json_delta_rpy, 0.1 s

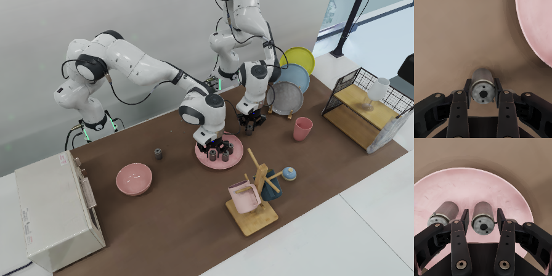R 523 -3 42, 0 1 -100, -53 -85 -1, 45. L 472 234 42, 0 0 -100, -52 -85 0, 32. Camera 1169 -395 1100, -55 31 -78, 49 87 0

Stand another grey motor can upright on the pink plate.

{"right": {"grip": 0.50}, "left": {"grip": 0.00}}
